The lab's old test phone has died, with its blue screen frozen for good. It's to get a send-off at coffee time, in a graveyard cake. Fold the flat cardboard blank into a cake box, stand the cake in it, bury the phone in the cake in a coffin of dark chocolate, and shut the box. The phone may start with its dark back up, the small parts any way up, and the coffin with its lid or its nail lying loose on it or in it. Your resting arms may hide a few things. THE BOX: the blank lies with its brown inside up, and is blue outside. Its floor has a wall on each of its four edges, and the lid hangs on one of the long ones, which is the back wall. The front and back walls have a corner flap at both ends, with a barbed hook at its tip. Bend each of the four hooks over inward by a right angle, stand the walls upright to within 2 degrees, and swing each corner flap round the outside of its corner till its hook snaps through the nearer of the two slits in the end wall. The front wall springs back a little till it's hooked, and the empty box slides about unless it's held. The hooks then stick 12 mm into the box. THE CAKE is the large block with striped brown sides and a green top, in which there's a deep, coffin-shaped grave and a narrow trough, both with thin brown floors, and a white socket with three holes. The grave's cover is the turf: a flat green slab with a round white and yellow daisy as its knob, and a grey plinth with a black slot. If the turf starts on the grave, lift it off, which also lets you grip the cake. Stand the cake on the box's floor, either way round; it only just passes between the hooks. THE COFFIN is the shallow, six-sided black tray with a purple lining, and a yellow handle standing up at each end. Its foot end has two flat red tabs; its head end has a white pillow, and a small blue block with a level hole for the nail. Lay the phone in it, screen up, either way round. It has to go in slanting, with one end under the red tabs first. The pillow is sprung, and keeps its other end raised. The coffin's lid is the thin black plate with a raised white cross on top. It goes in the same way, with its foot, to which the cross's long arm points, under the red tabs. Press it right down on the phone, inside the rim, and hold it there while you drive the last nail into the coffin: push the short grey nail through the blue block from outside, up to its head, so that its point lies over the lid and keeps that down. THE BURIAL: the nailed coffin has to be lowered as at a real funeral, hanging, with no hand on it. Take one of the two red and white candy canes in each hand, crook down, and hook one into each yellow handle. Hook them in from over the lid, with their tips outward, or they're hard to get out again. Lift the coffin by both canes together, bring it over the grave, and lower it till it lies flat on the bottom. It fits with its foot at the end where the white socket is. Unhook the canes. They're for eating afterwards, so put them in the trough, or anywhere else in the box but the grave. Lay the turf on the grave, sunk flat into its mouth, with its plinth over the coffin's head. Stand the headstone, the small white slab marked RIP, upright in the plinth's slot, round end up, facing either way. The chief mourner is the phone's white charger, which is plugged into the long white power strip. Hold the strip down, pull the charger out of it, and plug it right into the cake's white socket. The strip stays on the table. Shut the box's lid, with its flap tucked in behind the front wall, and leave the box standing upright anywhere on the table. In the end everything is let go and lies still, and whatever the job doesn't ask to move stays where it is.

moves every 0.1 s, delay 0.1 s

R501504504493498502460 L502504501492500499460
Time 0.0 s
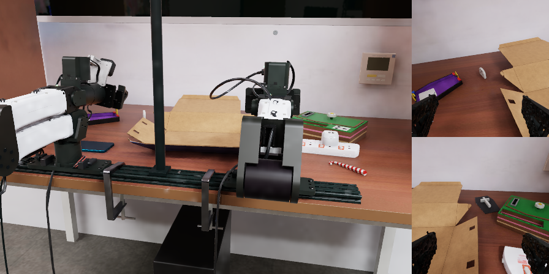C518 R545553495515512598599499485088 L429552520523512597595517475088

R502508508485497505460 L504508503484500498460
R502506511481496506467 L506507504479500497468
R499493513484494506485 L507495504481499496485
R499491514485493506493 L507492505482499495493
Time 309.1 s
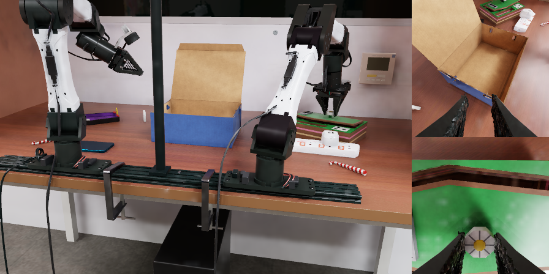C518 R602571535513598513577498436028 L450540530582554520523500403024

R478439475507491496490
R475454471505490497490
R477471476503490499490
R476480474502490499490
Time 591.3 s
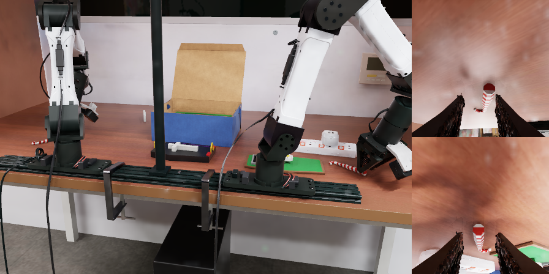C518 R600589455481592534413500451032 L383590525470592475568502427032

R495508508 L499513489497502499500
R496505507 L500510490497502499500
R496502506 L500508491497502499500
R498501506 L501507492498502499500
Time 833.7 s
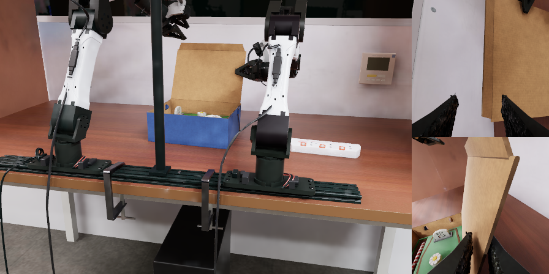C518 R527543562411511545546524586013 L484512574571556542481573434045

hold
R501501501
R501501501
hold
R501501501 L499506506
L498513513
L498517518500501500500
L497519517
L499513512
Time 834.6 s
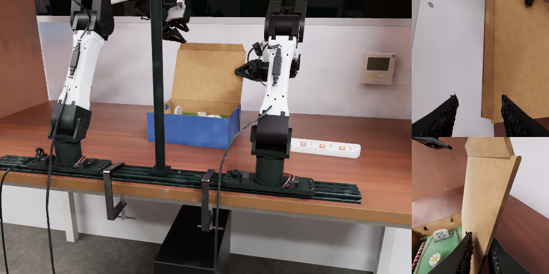C518 R526543562411511545546524586013 L483516578571557542481572434045

L502507508
L504505506
L505505506
L505505505
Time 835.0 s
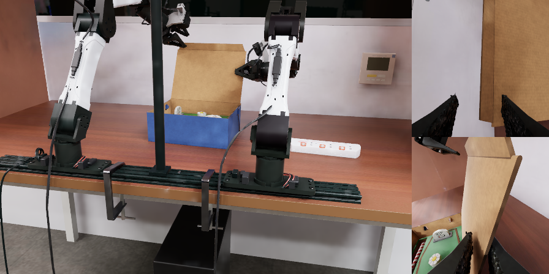C518 R526543562411511545546524585013 L483520582571557542481572434045

L506504504
L508503503
L509503503
L508503503
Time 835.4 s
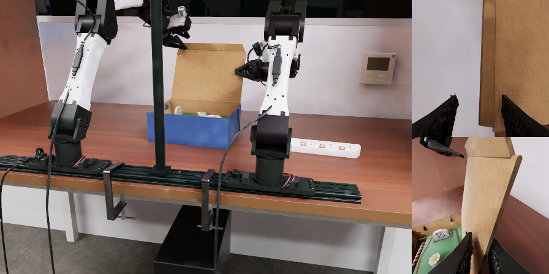C518 R526543562411511545546524585013 L484521583571557542481573434045

L506502502
L505501500
L505499499
L505500499
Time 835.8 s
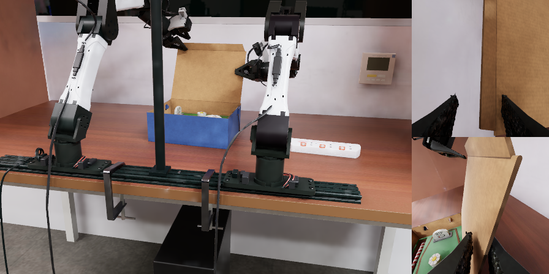C518 R526543562411511545546524585013 L484522584571556542481573434045

L505500499
L505500499
L505500499
L505500499
L505500499
L505500499
L505500499
L504500499
L503500499
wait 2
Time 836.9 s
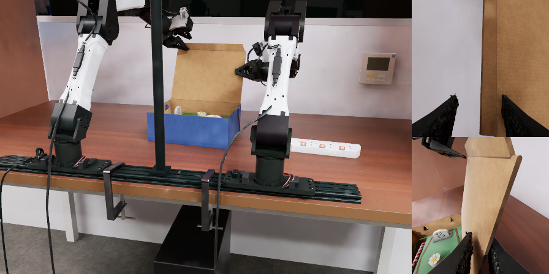C518 R526543562411511545546524585013 L485522584571556542480573435045

hold
L500500500500500500460
L500500500500500500460
L500500501500500500479
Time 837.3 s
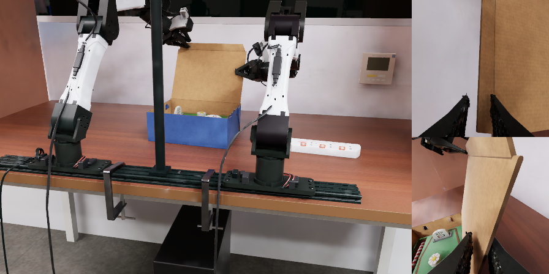C518 R527544562412512546547524585013 L486522584571557542480573434015

R499499498 L498500501500499500493
R499500498 L499500501500499500493
R499500498 L498500501500499500493
R499500498 L498502499
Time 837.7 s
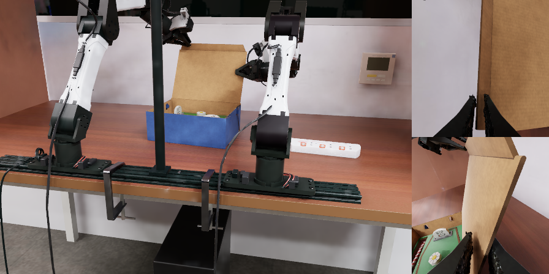C518 R527544562412512546548524584013 L486522584571556541480573435008

R499500498 L498505498501499499493
R499500498 L497505497
R498499497 L495507493
R498499497 L495509491498498500493
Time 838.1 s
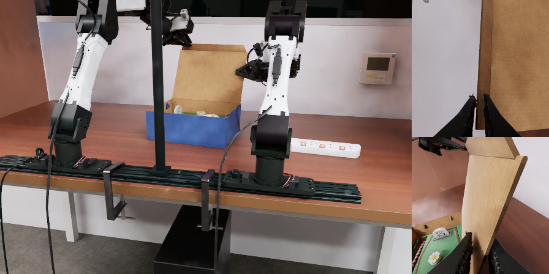C518 R527544563413513547549525584013 L486522585573554543480576438008

R498499497 L494511490
R498499497 L494514489497498500493
R498499497 L494513490496498501493
R498499497 L494513491495498501494
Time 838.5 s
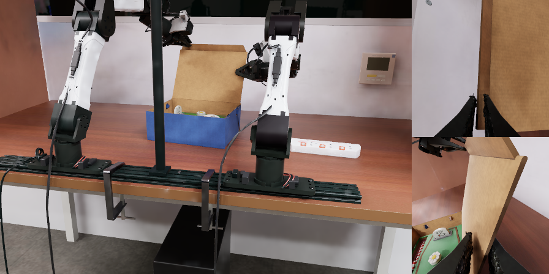C518 R527544563413513547548525584013 L486522584573551545481579441007

R498499497 L495513492494498501494
R498499497 L495513492494498501494
R498499497 L495512493494498501494
R498499497 L495512493494498501494
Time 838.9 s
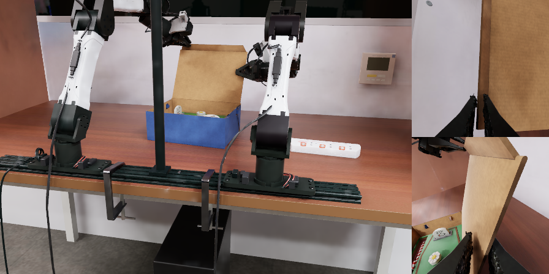C518 R527544563413513547548525584013 L486522584573551545481579442006

R498499497 L495512493494498501494
R498499497 L495512493494498501494
R498499497 L495512493494498501494
R498499497 L495512493494498501494
R498499498 L495512494494498501495
R499499498 L497511496495498501496
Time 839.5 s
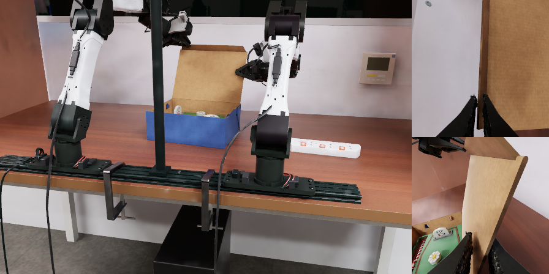C518 R527544562412512546548524585013 L486522583573551545481579441005

L497510498495498501496
L498510498495498501496
L498509499496498501496
L498509499496498500496
L498509499496498500496
L498510499495498501496
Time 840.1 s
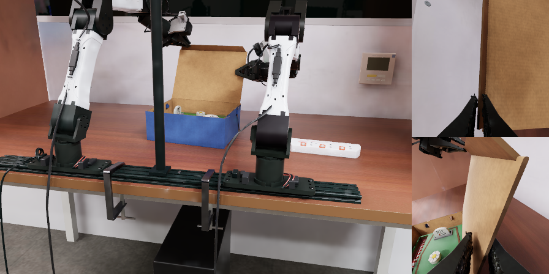C518 R527544562412512546547523585013 L485522582573551545481578441004

L498510499495498501496
L498509500496498500496
L498508500496498500496
L498510499495498501496
L498510499502498499496
L498510499510498496496
L498511498514498495496
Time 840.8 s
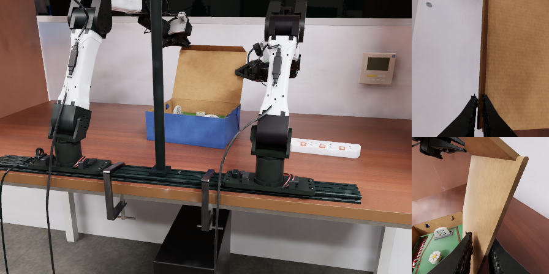C518 R527544562412512545547524585013 L485523582574546548483583447004

L498510498515498495496
L498509498515499495496
L498509498516499496496
L498508499517498496496
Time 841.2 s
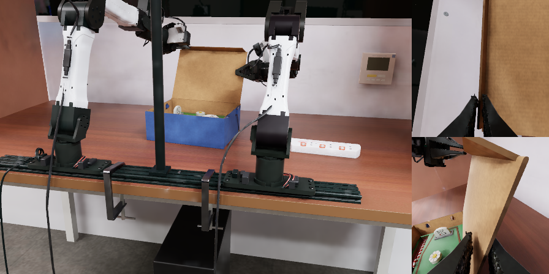C518 R527544562412512545547524585013 L485524581577530556489593464004

L498507499517498496496
L498507499517498496496
L499506500518498496496
L499506500519498496496
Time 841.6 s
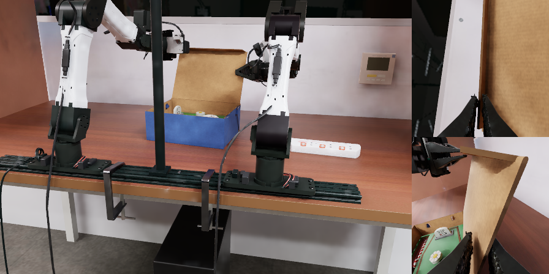C518 R527544562411511545546524585013 L485525580578509561498599489004

L500506502519498496497
R501500502 L500505503520499496497
R501500502 L501504503520498496497
R501500502 L501503504514498498497
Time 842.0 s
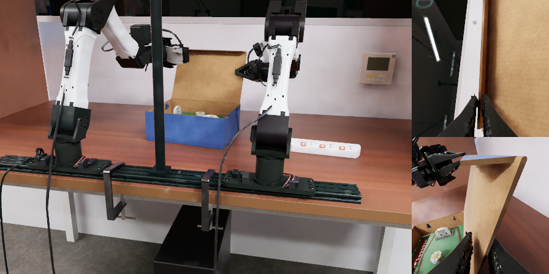C518 R527544562411511545546524585013 L484526580578489561505599512004

R501500502 L501502504507498500497
R501500502 L501501504504498501497
R501500502 L501500504503498501497
L501500504503498501497
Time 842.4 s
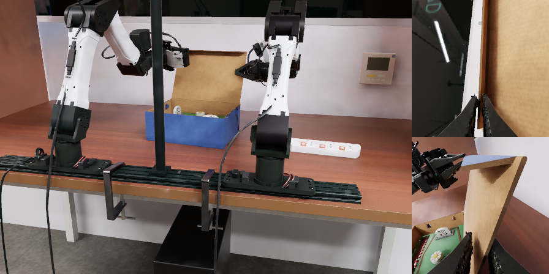C518 R527544562411511545546524585013 L484526580578486561506599516004

L501500504503498501497
L501500504503498501497
L501500504503498501497
L501500504503498501497
L501500504503499501497
L501500503
L500500503
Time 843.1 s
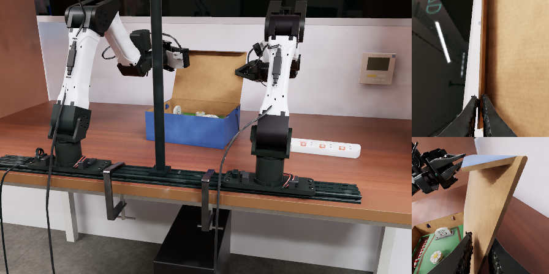C518 R527544562411511545546524585013 L485526580578485561506598517004

L500499503
L500499503
L500497501495499502517
L499495500490499504517
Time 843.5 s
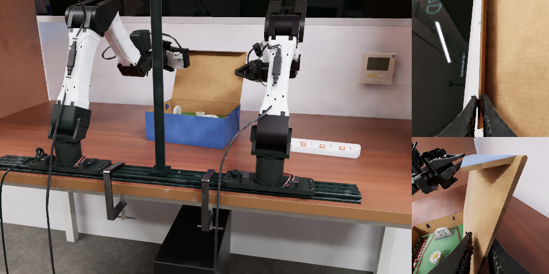C518 R527544562411512545547524585013 L485527580578485561505598517006

L498489497485499505512
L497476493485500505500
L496473488483500505500
L495471484484501504500
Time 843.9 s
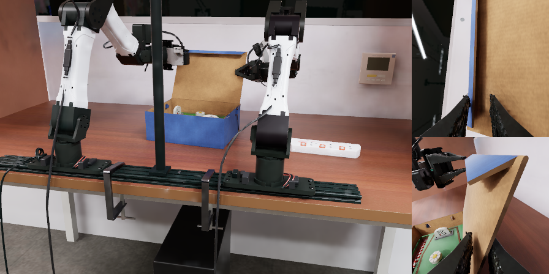C518 R527544562412512545547524585013 L484530579577511563495599489020

L496468483490501501500
L497464485497501499500
L498459487501501497500
L498457488503502497500
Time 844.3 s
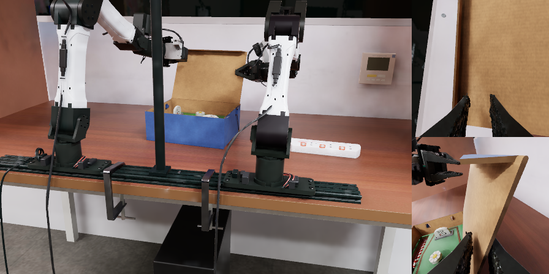C518 R527544562412512545547524585013 L482532575575526561490595472020

L499457488503502497500
L499459488503502497500
L499459488503502497500
L499460490504502497500
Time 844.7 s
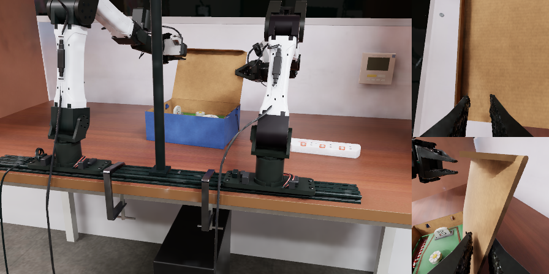C518 R527544562412512545547524585013 L482530573574530560489594467020

L500461492506502496500
L500463494507502496500
L501466494506502496500
L501466494506502496500
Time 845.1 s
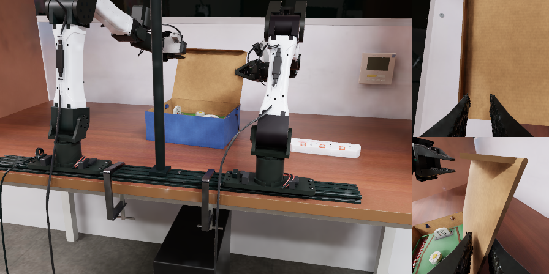C518 R527544562412512545547524585013 L482529572574530559489594466020

L501466494506502496500
L500466494506502496500
L500466494506502496500
L501469495506502497500
L501476496504502497500
L501479496504502498500
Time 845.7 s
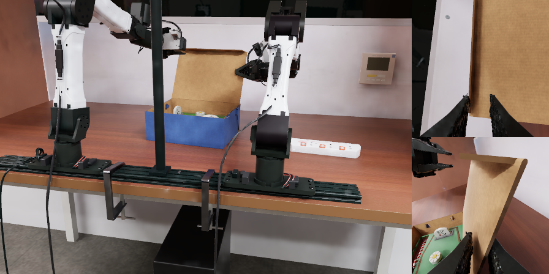C518 R527544562412512545547524585013 L481526572575528560490594469020

L501480496504502498500
L501480496504502498500
L501480496504502498500
L501480496504502498500
L501480496504502498500
L501482496503502498500
L501487496502502498500
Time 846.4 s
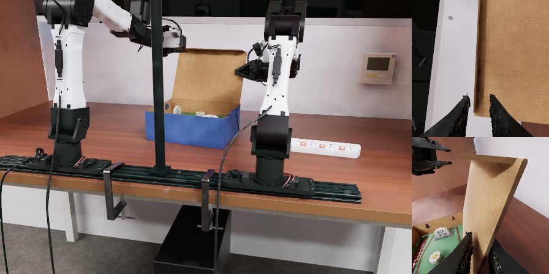C518 R527544562412512545547524585013 L481522572575525561491595471020

L501495497
hold
hold
hold
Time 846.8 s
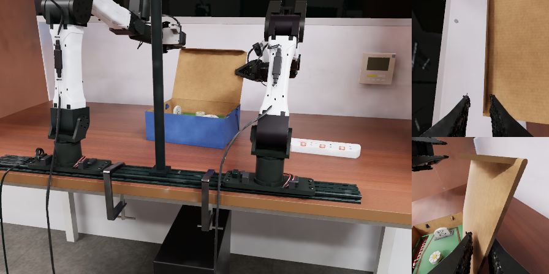C518 R527544562412512545547524585013 L482520571576524560491596472020

R502500499500500500507 L500501499499501500540
R503500498500500500507 L500501500499500500540
R512499493500500500505 L499501500500500500540
R520497489 L499500501500500500526
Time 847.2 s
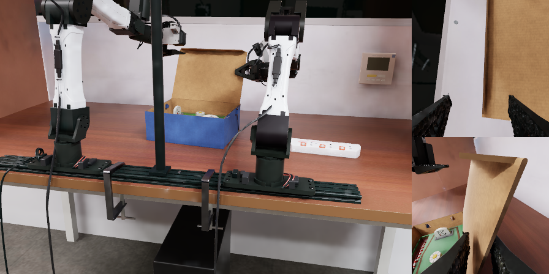C518 R527544562412512545547526585019 L482521571576524560491596472065

R528494481504500498500 L499500501500500500513
R532489476508499497500
R516488467512500494500
R501483463518500490500
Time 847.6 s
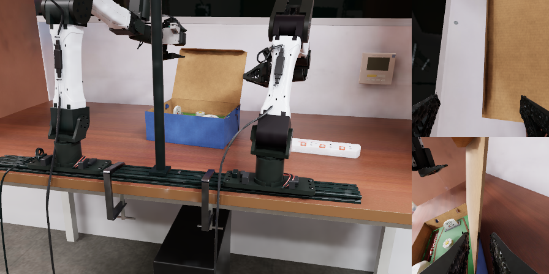C518 R536547555413516546549534580020 L482521571577524559491596472084

R489487454513501491500
R486494452508503491500 L502503502495500502500
R487503453504505491500 L505506504491500503500
R487508454501506491500 L507507506489501503500
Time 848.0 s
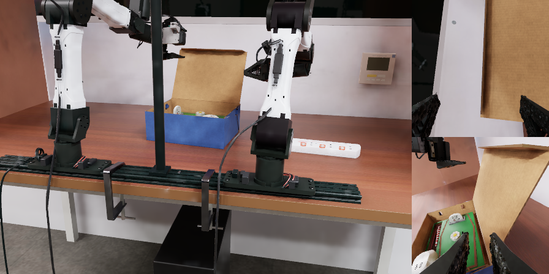C518 R532542543415518549552521583020 L482520570576527558490594469084

R492508469500505493500 L507511507491501503500
R491510470500506492500 L509520507488501504500
R489515466500507491500 L510524507486501504500
R485517458499508490500 L512522508485502504500
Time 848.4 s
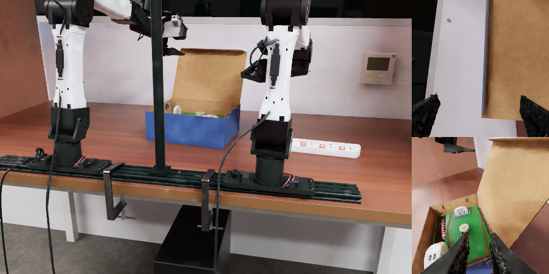C518 R529543530421524556560513579020 L483520571575537554487590458084

R490512470499506493500 L510519507489501503500
R488515471498507492500 L511519507489501503500
R486521468497509491500 L511520506487502504500
R482524460497510489500 L512522508485502505500
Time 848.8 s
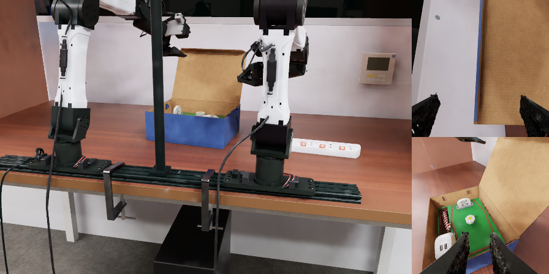C518 R525544522426529561565506576020 L484521572574545550484584449084

R483524461497512488500 L513523509484502505500
R485528463497513487500 L514524508484502505500
R488529468496514488500 L514523508486502504500
R488532472496515486500 L515523508489502502500
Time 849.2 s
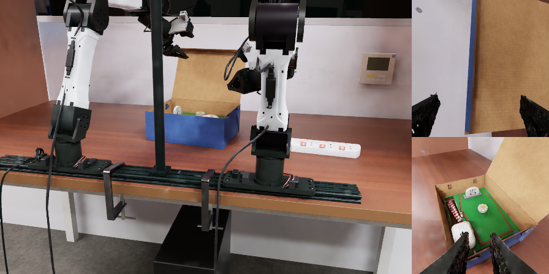C518 R518548509436537567571495570020 L487524574572556541479574436084

R488536473496517485500 L515523507492502502500
R493536479495517487500 L513523505493501501500
R496539483495520486500 L512524505494501501500
R494542485496522484500 L512524505495501501500
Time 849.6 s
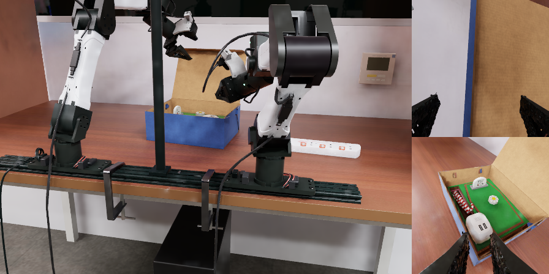C518 R508553499448544574575482563020 L490526575572559537477570432084

R498539488496520486500 L511523505496501501500
R501537495498523486500 L511524505496501502500
R498536499499524485500 L512524506497501501500
R497539498498522484500 L511523507497500501500
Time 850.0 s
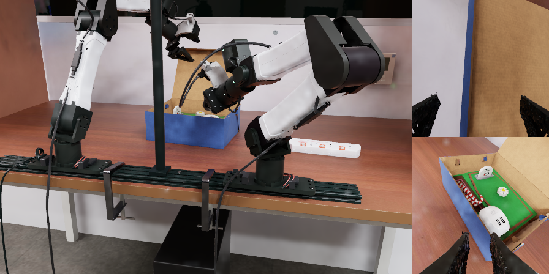C518 R498560495459549577577473557020 L492527576572559536477569432084

R500540502499523484500 L511524507497500502500
R496534507502522485500 L510526507497500502500
R489531508502520486500 L511525508497500502500
R496516508503517491500 L508524507497500502500
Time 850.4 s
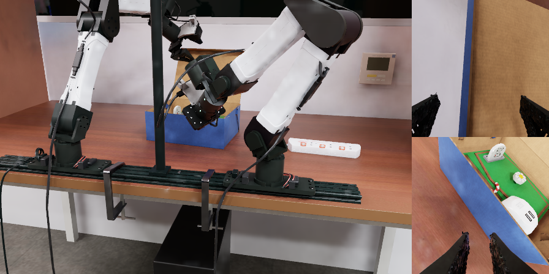C518 R492573494477557579579463550020 L494529576573559535477569432084

R493507513506515495500 L509524508497500502500
R489507515506513496500 L509524508498499502500
R486513514504510494500 L510524508498499502500
R493509509504508495500 L508523506497499502500
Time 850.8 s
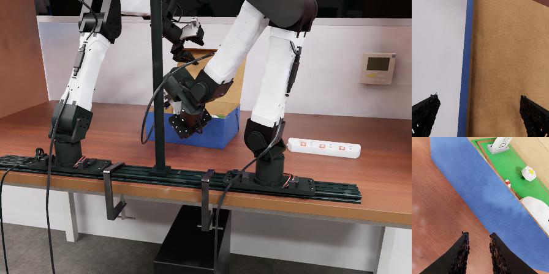C518 R486578497491557581580456540020 L496530577573559536477570432084

R497506510504506497500 L506524505496500503500
R499506511503505497500 L504523506497500503500
R500509512502504497500 L504521505497500503500
R502508509502503497500 L503521504497500503500
